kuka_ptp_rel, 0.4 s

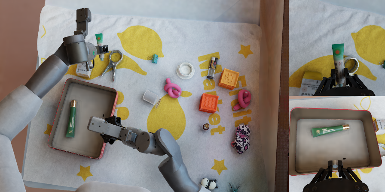R joints 4 11 -45 -107 -31 44 51, 291 127 92, 20 66 -72, 98 -15 14, 12. L joints -49 31 56 -71 -123 37 60, 547 178 71, 32 -13 -94, 26 -94 22, 19. Camera 146 -32 1366, 20 3 -98, 14 -99 0

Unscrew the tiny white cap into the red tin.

R: PTP_REL {A1 8.63, A2 -6.95, A3 -7.29, A4 11.56, A5 -2.61, A6 7.19, A7 4.99}
R: GRIP(0.0)
L: PTP_REL {A1 -7.58, A2 -7.48, A3 6.01, A4 19.49, A5 9.16, A6 11.31, A7 -9.35}
L: GRIP(0.0)
